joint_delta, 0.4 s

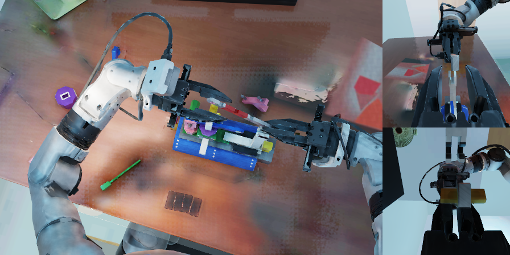R joints -71 -61 99 24 -84 33 -71, 301 -75 203, 2 99 -17, -100 2 0, 6. L joints -48 44 -30 15 -54 12 -68, 303 8 233, -2 -100 0, -100 2 0, 27. Camera 97 3 961, 22 6 -97, 26 -96 0

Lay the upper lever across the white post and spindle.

R500500500500500500500494 L495483491490508505526499
